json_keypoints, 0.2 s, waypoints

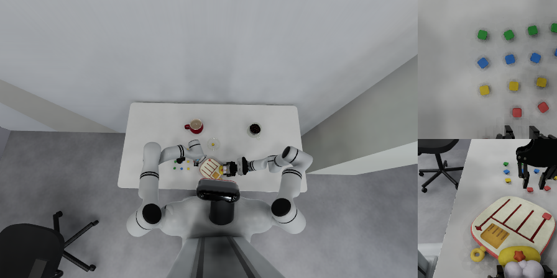R 235 -86 26, 3 70 -71, 100 -4 0, 53. L 293 92 43, 0 0 -100, 99 -13 0, 27. Camera 46 22 1264, 30 -1 -95, -3 -100 0
{"right": {"points": [231.8, -170.7, 111.0, 198.6, -84.9, 25.8, 271.2, -87.7, 25.6]}, "left": {"points": [292.8, 92.0, 162.9, 315.7, 89.4, 42.9, 269.4, 95.6, 43.0]}}

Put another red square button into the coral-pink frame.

{"right": {"points": [232.0, -170.7, 111.0, 201.9, -85.1, 25.7, 268.2, -87.6, 25.6]}, "left": {"points": [295.4, 99.6, 156.5, 318.9, 97.2, 36.5, 272.5, 103.2, 36.4]}}
